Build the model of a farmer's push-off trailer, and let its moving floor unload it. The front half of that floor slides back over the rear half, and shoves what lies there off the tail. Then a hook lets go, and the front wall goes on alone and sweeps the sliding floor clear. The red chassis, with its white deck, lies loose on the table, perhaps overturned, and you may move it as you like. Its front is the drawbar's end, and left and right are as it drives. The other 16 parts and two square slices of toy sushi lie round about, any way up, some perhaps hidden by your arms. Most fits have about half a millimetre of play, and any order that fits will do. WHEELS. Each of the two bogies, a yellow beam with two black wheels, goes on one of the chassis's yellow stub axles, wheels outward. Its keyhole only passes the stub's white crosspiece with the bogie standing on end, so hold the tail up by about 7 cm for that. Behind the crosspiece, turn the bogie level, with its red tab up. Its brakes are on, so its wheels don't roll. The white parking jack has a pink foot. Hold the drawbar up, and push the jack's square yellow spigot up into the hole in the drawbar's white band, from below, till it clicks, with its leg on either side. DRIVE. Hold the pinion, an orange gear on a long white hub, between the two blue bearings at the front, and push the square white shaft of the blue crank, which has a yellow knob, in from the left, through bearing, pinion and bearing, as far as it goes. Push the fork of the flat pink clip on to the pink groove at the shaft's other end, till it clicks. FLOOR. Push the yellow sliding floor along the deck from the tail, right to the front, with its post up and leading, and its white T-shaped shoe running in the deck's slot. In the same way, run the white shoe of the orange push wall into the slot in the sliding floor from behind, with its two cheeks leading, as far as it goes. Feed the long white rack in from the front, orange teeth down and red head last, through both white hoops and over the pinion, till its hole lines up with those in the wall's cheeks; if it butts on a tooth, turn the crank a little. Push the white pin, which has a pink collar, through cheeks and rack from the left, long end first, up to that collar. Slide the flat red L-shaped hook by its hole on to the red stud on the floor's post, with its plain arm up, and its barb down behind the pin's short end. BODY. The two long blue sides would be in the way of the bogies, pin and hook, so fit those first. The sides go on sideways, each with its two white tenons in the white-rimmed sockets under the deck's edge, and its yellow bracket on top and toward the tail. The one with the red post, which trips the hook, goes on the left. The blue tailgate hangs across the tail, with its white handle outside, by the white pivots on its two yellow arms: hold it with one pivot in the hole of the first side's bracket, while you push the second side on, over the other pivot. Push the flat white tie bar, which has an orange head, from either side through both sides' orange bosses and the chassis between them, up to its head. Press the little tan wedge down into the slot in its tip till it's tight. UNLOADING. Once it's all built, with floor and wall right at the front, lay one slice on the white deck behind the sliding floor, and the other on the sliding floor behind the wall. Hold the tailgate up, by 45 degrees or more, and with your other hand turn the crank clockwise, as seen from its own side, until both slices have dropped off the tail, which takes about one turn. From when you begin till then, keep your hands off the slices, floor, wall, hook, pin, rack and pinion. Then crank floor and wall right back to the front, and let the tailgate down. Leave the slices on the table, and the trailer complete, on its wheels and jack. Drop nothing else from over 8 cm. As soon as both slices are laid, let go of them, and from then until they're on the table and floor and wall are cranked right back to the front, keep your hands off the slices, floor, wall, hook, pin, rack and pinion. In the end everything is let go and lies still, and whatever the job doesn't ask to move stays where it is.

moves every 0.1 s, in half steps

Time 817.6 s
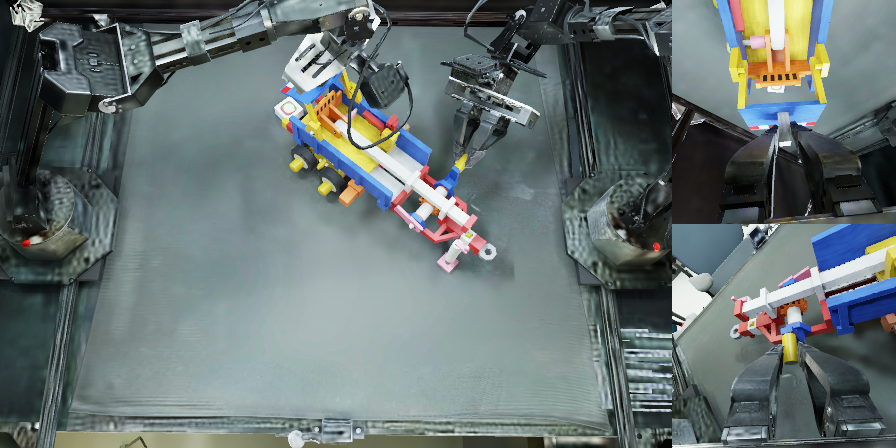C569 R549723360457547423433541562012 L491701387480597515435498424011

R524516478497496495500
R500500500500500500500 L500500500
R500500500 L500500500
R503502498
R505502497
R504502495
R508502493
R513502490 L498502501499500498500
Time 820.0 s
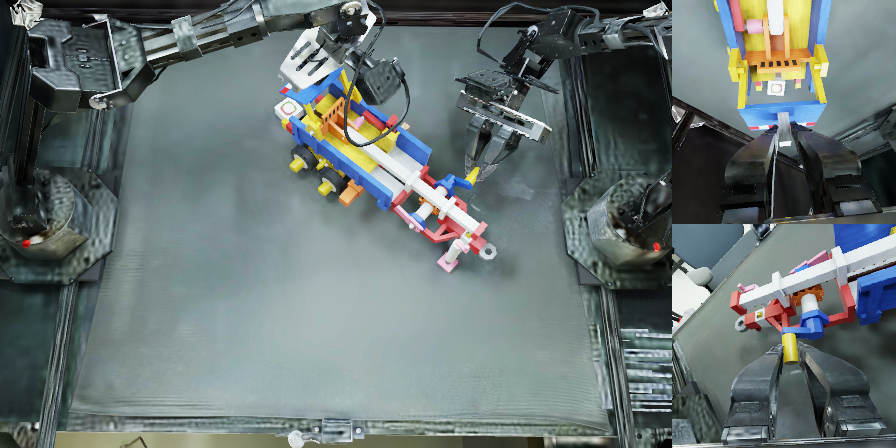C569 R554727356457548424433539563012 L491701387483598513435499424011

R513518490
R513520490
R511516491
R511516491
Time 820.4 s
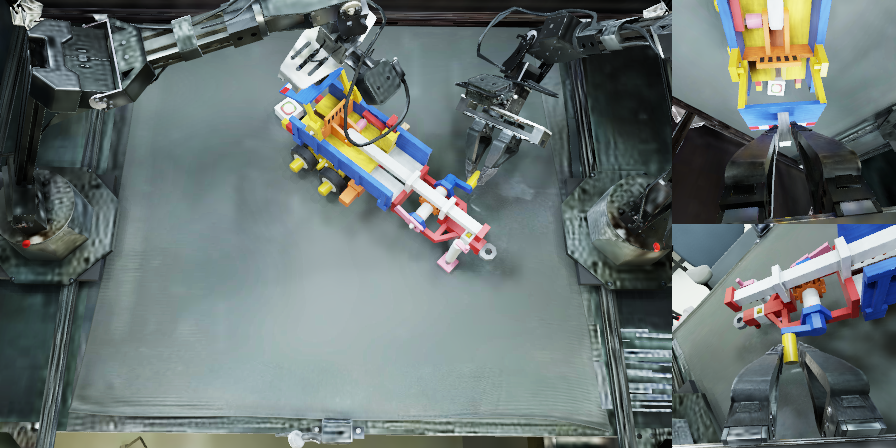C569 R554729355457548423432539562012 L491701387483598513435499424011

R509518492
R508516493
R508516493
R507518496
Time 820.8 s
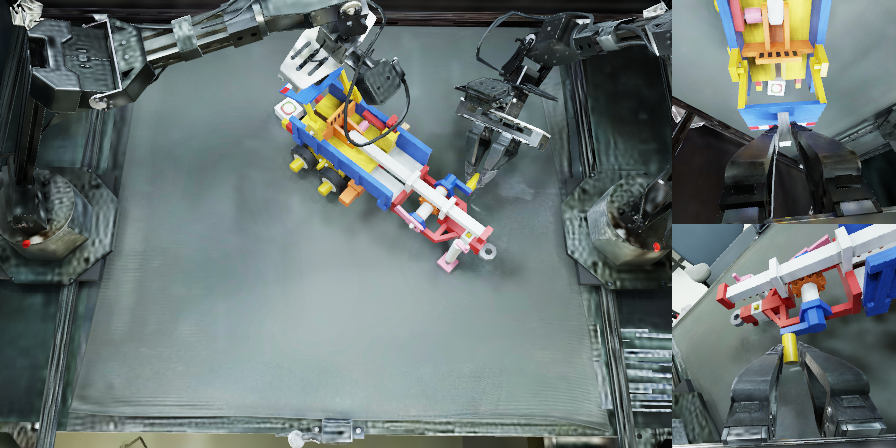C569 R555731355458548423432540562012 L491701387483598513435499424011

R507516496
R505514497
R503516498
R505514497
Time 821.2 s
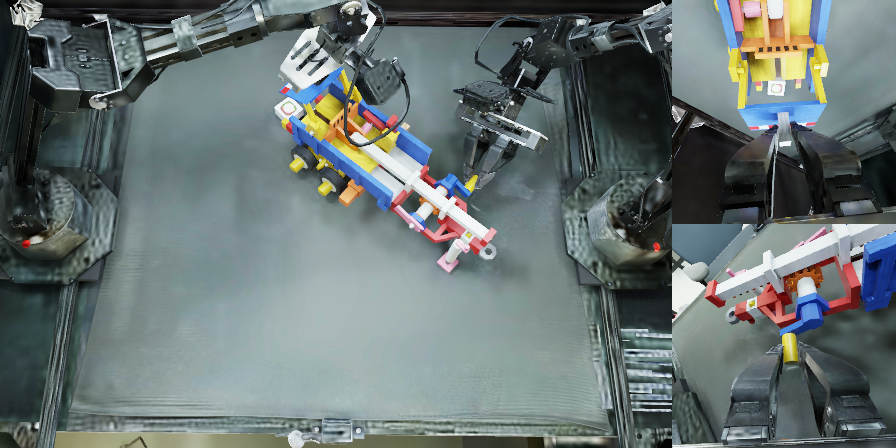C569 R554734356457548423433540562012 L491701387483598513435499424011

R503514498
R502514499
R503512498
R500512500
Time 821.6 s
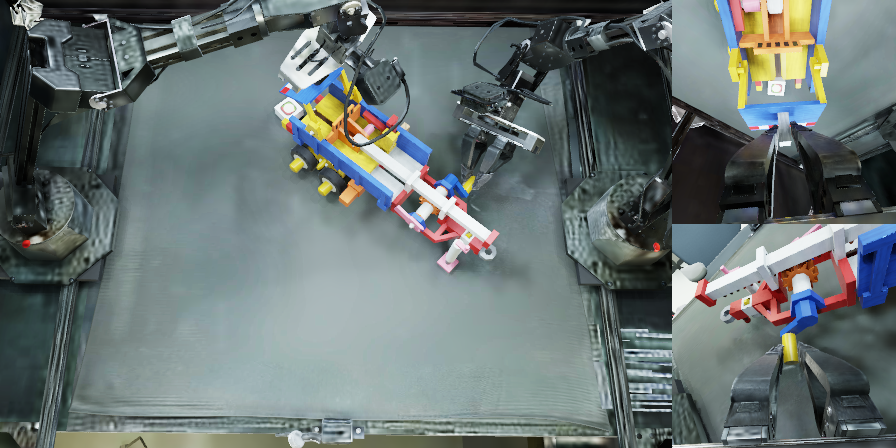C569 R554735356457548423433540563012 L491701387483598513435499424011

R500514500
R500512500
R499512503
R498512504
